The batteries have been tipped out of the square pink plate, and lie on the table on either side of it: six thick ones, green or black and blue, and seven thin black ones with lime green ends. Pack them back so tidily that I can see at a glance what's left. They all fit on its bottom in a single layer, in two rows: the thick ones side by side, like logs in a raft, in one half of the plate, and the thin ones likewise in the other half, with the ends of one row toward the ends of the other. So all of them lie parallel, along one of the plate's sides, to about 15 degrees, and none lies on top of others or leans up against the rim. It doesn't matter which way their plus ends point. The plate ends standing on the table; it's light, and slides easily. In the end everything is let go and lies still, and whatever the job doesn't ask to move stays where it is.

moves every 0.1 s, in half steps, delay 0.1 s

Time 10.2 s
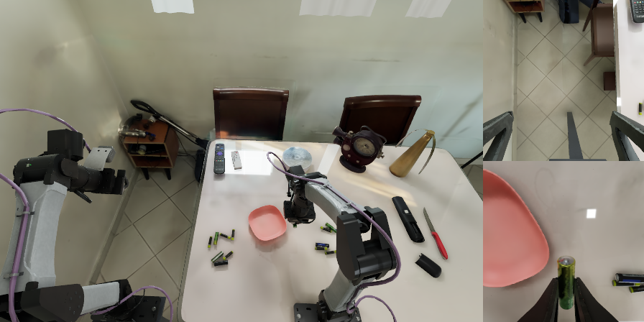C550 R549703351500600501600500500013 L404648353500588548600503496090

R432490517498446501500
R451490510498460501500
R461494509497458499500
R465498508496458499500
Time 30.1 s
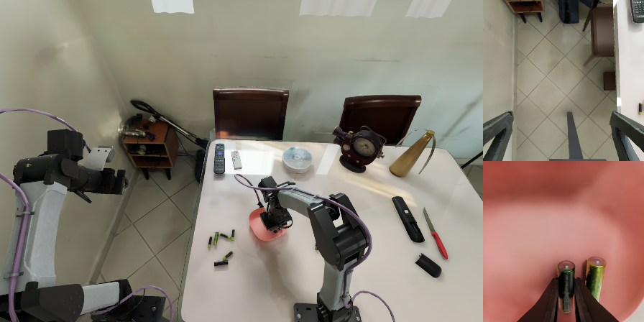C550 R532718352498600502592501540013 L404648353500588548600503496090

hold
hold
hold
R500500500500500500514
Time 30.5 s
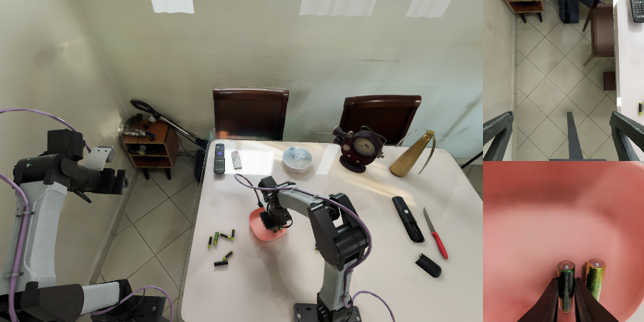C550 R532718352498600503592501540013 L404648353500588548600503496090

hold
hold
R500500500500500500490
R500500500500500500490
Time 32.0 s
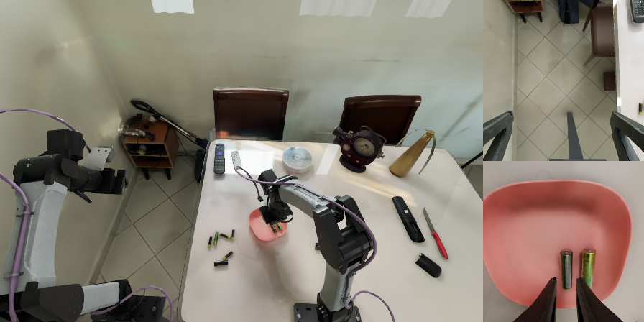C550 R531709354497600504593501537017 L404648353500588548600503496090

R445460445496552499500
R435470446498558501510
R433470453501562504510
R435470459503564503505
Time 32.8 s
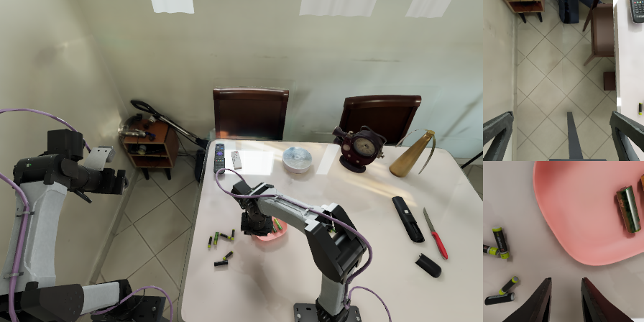C550 R514705340501600500600499493026 L404648353500588548600503496090

R430478460501566504500
R432484460501566502500
R433490457498566501500
R433494453498564501500
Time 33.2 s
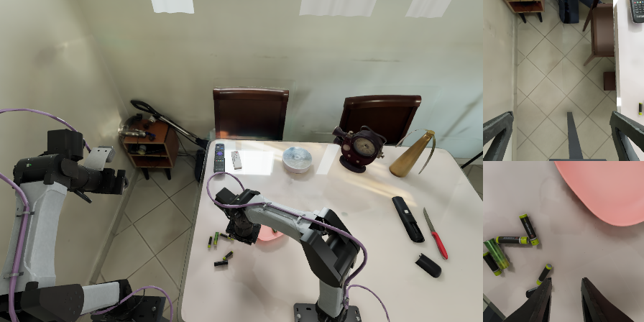C550 R502703333499600503592502462026 L404648353500588548600503496090

R441494457498562501500
R457492468498548501500
R464496474497550499500
R469498477497550499500
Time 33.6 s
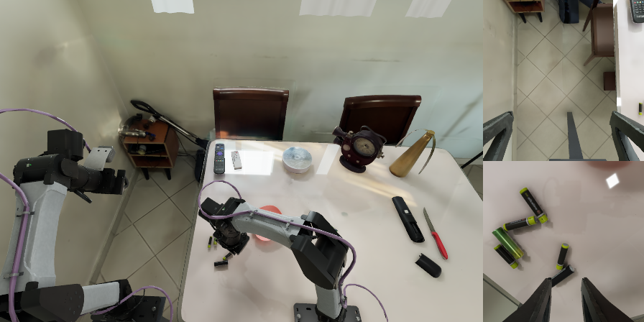C550 R493703327499600503580503440026 L404648353500588548600503496090

R474500479497540499500
R486506484497526499500
R493510492497516499500
R494514496500510500500
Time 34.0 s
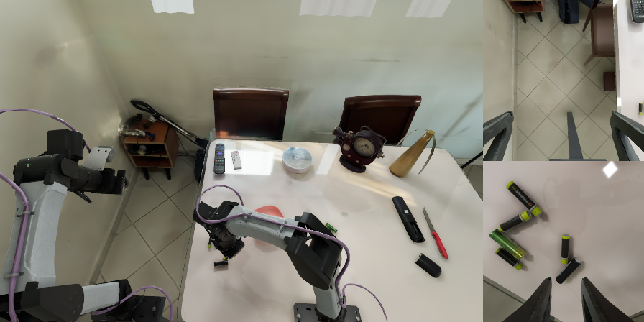C550 R490704325500600502568502427026 L404648353500588548600503496090

R495518497
R499520498
R504520501499504498500
R506520504
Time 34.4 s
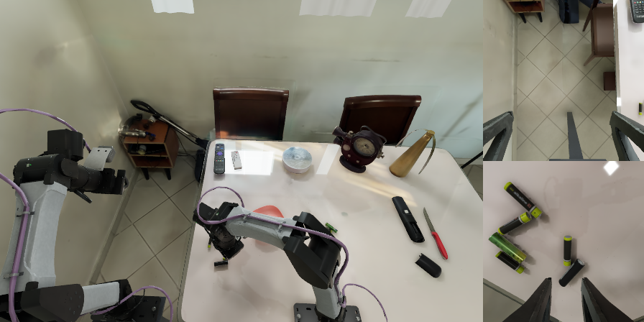C550 R490706325499600502566503425026 L404648353500588548600503496090

R505514503
R504510501
R504506499
R506506498
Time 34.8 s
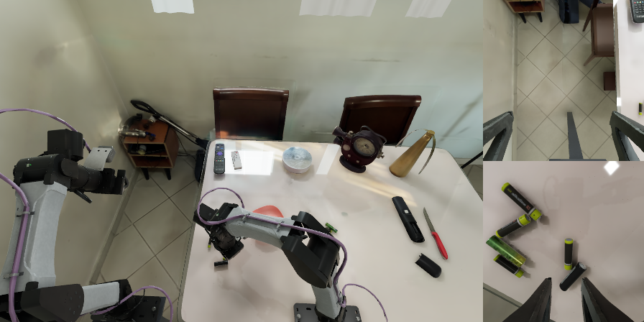C550 R490707325499600503566503425026 L404648353500588548600503496090

R506506498
R506506498
R506504498
R504504499
R504502499
hold
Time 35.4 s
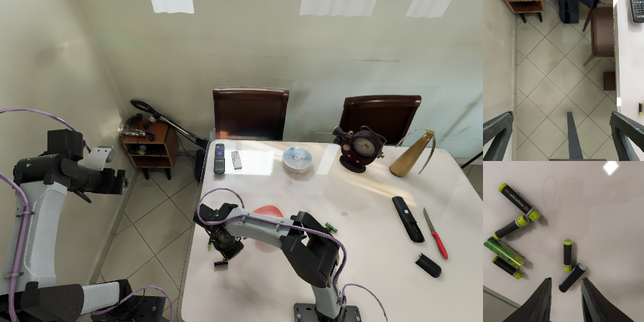C550 R490708325499600502566502425026 L404648353500588548600503496090

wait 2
R503516501499502498500
R504530501
R503540503497504499500
R497530505
R490520508
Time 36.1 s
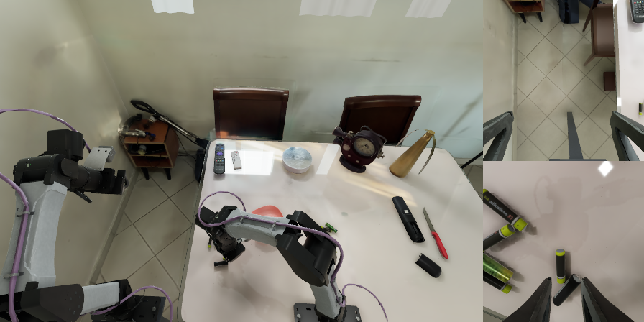C550 R492712324502600500565499424026 L404648353500588548600503496090

R487516506504500505500
R489516504
R491520503
R491514503
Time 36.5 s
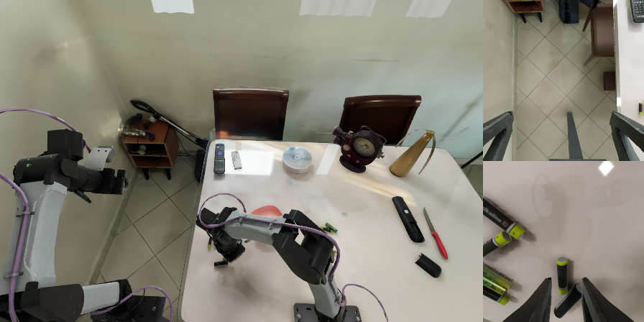C550 R492716325502600501564499423026 L404648353500588548600503496090

R491512503
R491512503
R492514503
R492510503
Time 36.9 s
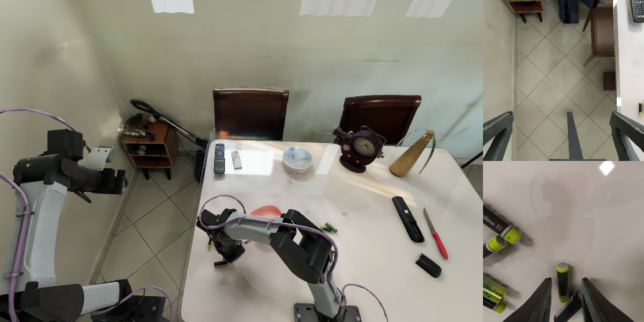C550 R492718325502600501564500423026 L404648353500588548600503496090

R492504501
R491500503
R492500503
R492500503
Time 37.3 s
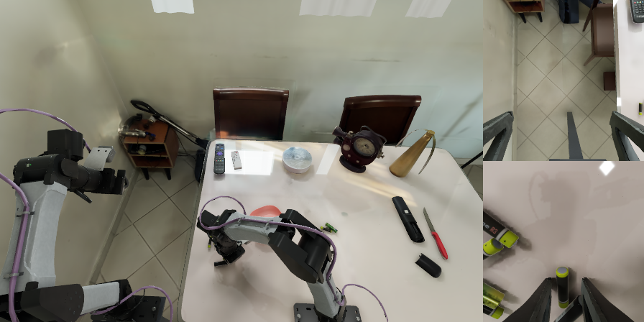C550 R492719325502600501564500423026 L404648353500588548600503496090

R492500501
R494500500
R496498499
R498500501
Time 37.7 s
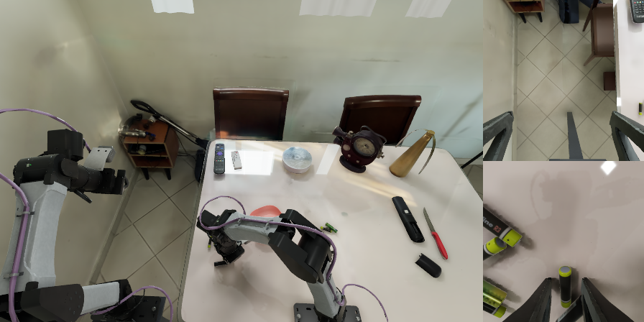C550 R491719326501600501564501423026 L404648353500588548600503496090

hold
hold
R500500500500500500481
R500500500500500500481
R500500500500500500491
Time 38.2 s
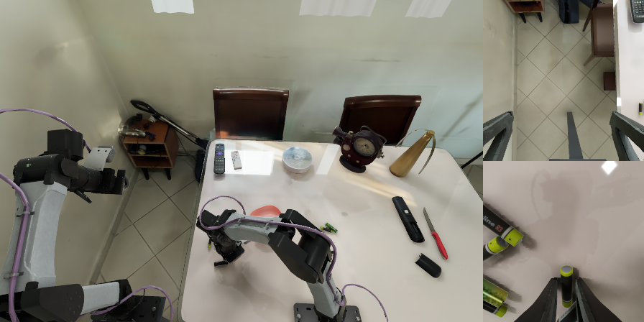C550 R491719326500600501564501423013 L404648353500588548600503496090

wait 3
R495482504501500504500
R490464508502500506500
R491432505502500506500
R492400503504500505500
R510396511503482503500
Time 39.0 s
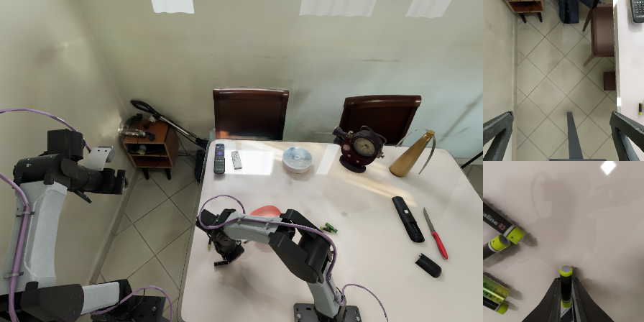C550 R490717326501600501564500423009 L404648353500588548600503496090

R532402519504466499500
R554424535503452495500
R568440551504446494500
R572450562507440496500
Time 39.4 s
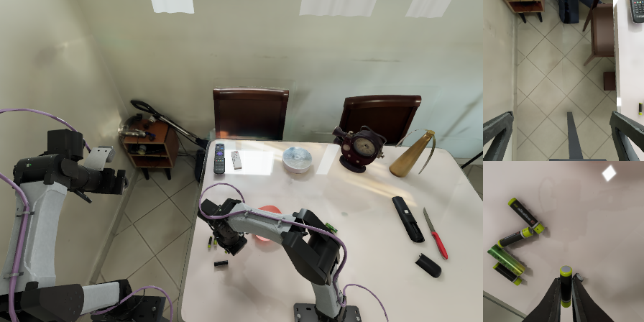C550 R494707329502600501573500432009 L404648353500588548600503496090

R568454564508436499500
R563458563511434501500
R565466560511432501500
R567472560511432501500
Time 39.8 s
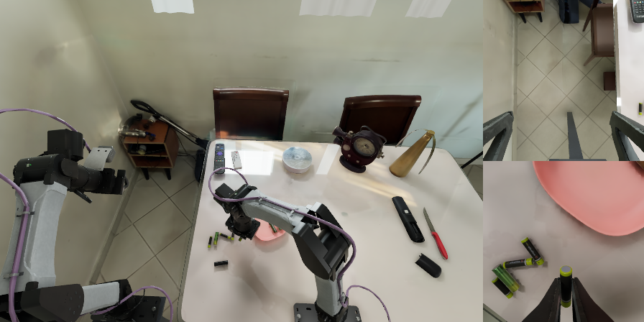C550 R505704340503600503588499452009 L404648353500588548600503496090

R565474562511432501500
R559474569514432504500
R555472570514430504500
R555472570515430506500
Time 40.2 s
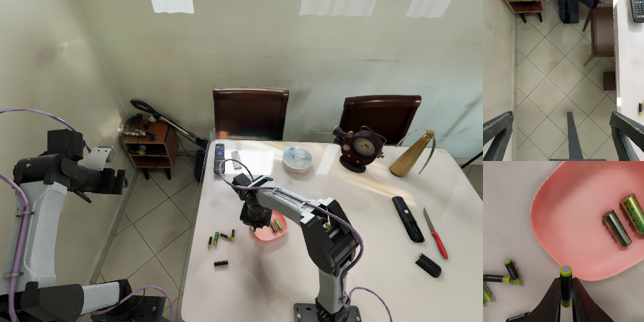C550 R516705349503600505598498478009 L404648353500588548600503496090

R555470570515430506500
R551470569515432508500
R543470566515436508500
R527470554515446508500
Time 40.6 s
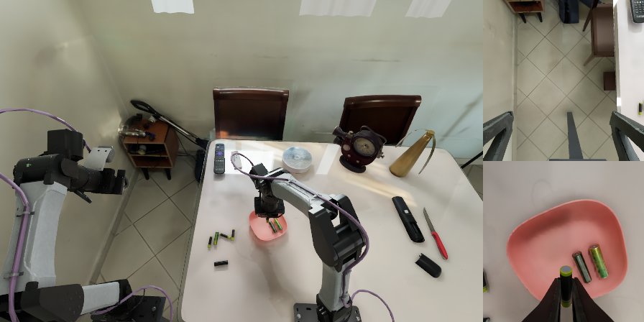C550 R527705358502600507600498506009 L404648353500588548600503496090

R515474550514446510500
R507476546514448510500
R504478543514454510500
R494488534512468511500
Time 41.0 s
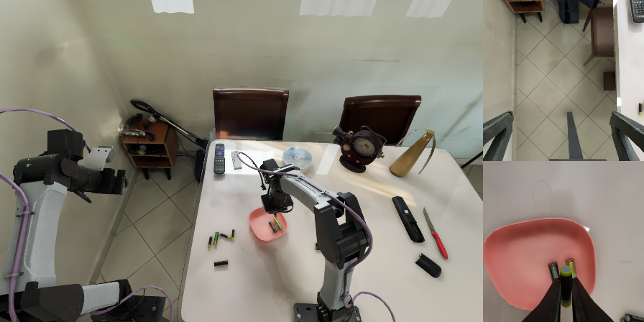C550 R534704363500600509596497529009 L404648353500588548600503496090

R487494525510478509500
R484500520508486510500
R484506514505490509500
R487508511503494509500
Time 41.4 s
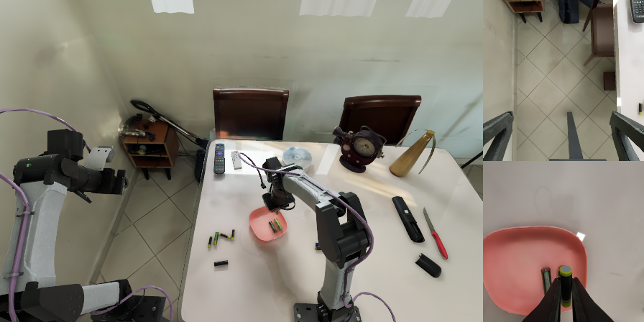C550 R534704365498599512593497538009 L404648353500588548600503496090

R487512506501496508500
R489514506501496508500
R489510506503496508500
R489506506503496508500
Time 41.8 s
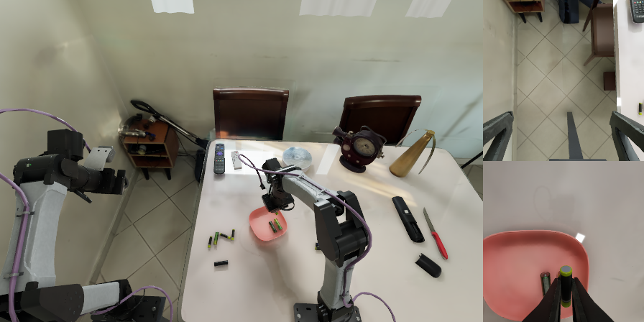C550 R534707366498599512592497539009 L404648353500588548600503496090

R490500508503498509500
R488496508503498509500
R489496506503498508500
R489496506501498508500
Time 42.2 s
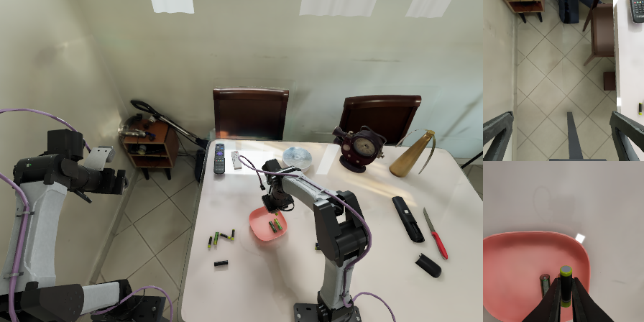C550 R534707366498599512592497539009 L404648353500588548600503496090

R491496505500498506500
R495496504
R495496504
R497496505
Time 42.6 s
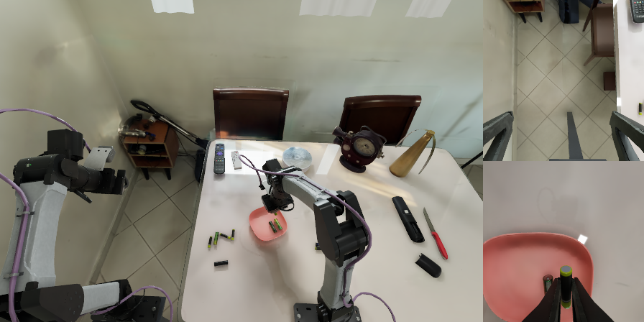C550 R533707366495599512592500539009 L404648353500588548600503496090

R497496505
R499498504
R499496504
R499498504
R499498504
hold
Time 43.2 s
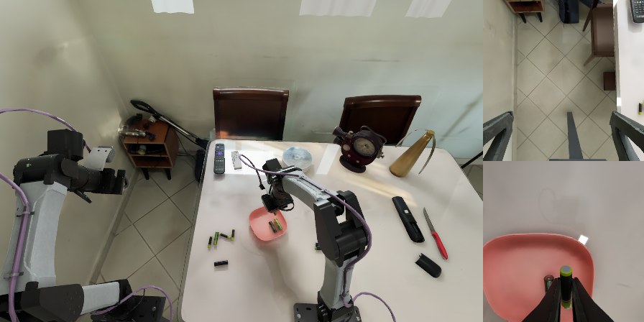C550 R532707366494599512592500540009 L404648353500588548600503496090

hold
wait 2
R501516502
R499528504
R499538503
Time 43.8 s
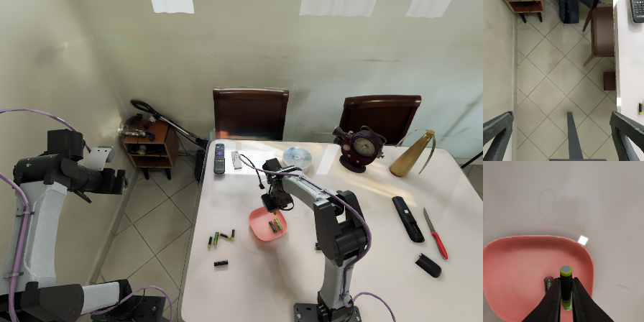C550 R532708367494599513592500540009 L404648353500588548600503496090

R501534497
R504532492
R503530491
R503530491
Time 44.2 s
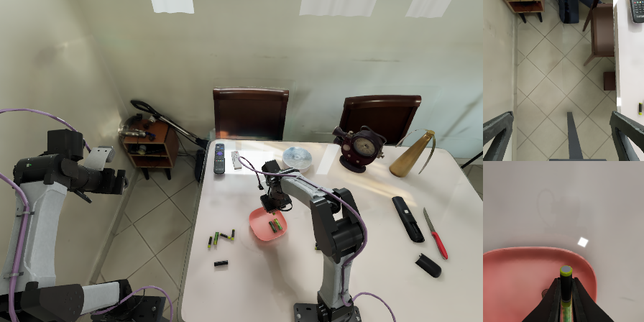C550 R532711368494599514592500540009 L404648353500588548600503496090

R504532488
R504528488
R506526487
R504526488
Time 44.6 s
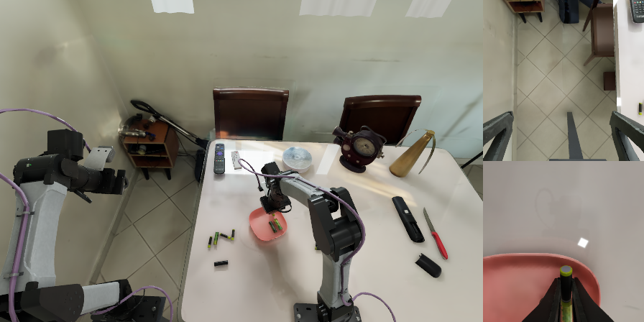C550 R531714368494599514592500540009 L404648353500588548600503496090

R506524487
R506520485
R506516485
R506514485
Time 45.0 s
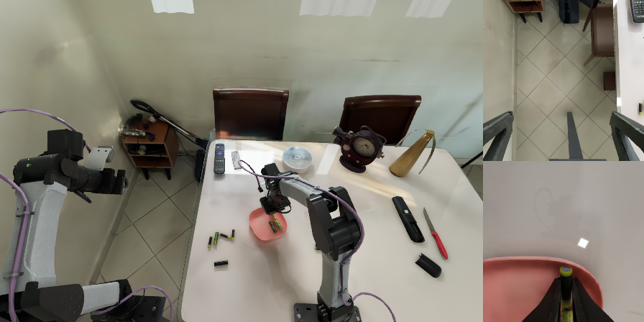C550 R531715369494599514592500540009 L404648353500588548600503496090

R506512487
R506512487
R504510488
R504506492
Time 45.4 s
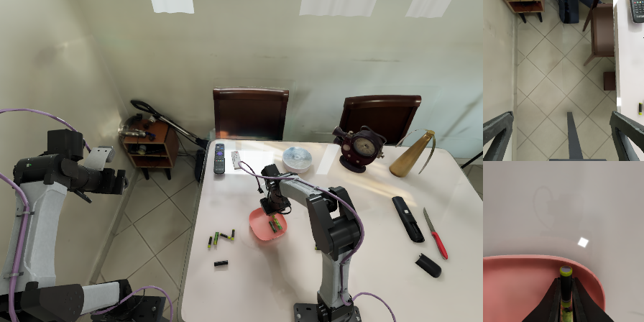C550 R532716368494599513592500540009 L404648353500588548600503496090

R503504495
hold
hold
hold
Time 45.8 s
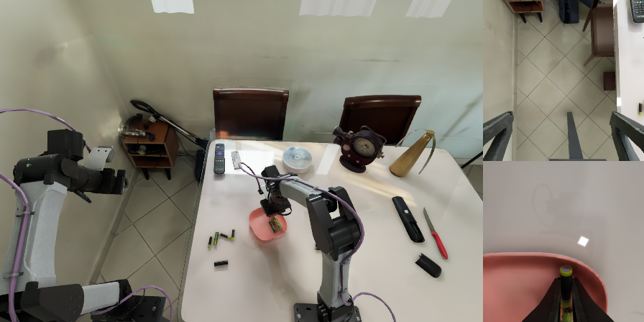C550 R532717367494599512592500540009 L404648353500588548600503496090

hold
R500500500500500500504
hold
hold
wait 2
